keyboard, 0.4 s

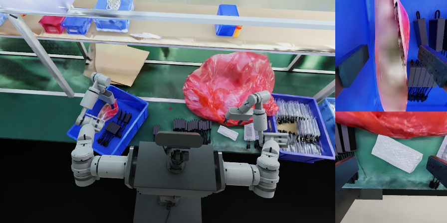R 484 1121 574, -1 100 5, 100 2 -4, 94. L -417 1147 722, 1 100 -1, 89 -1 -46, 68. Camera 1275, 2 86 51, 100 -2 0

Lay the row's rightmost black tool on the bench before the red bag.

L> r9
